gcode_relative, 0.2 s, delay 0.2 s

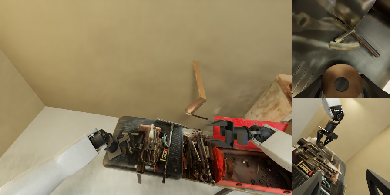R 477 -204 309, 4 100 -5, 74 0 67, 63. L 476 197 110, 14 -32 -94, -92 -39 0, 51. Base. Camera 157 61 862, 69 0 -72, 1 -100 0

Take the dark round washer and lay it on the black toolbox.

T1 G91 G1 X0.0 Y0.0 Z0.0 A0.0 B0.0 C0.0 S64.1
T2 G91 G1 X0.7 Y0.9 Z-1.5 A0.0 B0.0 C0.0 S39.7
